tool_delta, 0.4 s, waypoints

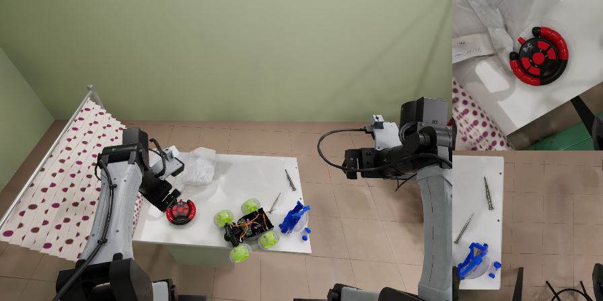R 341 478 352, 3 86 50, 100 -1 -4, 98. L -200 601 356, 8 97 25, 78 9 -61, 98. Camera 788, -1 76 65, 100 1 0

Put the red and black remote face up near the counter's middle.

L497519587487500591500
